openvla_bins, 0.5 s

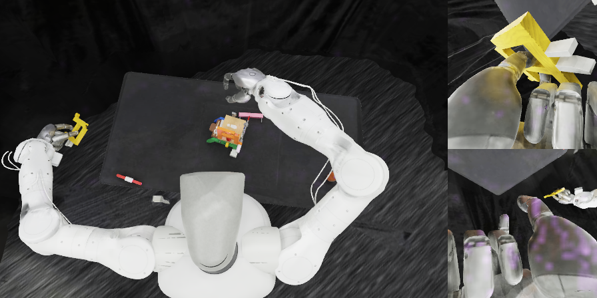R 14 -199 986, -48 21 85, 14 98 -16, 28, tips -45 -77 198, -43 -112 198, -24 -78 98, -3 -82 92, 18 -87 80. L -626 -76 1172, 59 -14 79, -78 -33 53, 14, tips -41 82 193, -42 103 194, -25 75 101, -5 78 96, 15 80 86. Camera 1288, -1 -30 -96

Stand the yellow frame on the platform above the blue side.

120 127 110 131 128 104 81 128 128 128 128 128 128 128 128 128 128 128 128 128 128 128 138 125 111 128 151 136 0 128 128 128 128 128 128 128 128 128 128 128 128 128 128 128
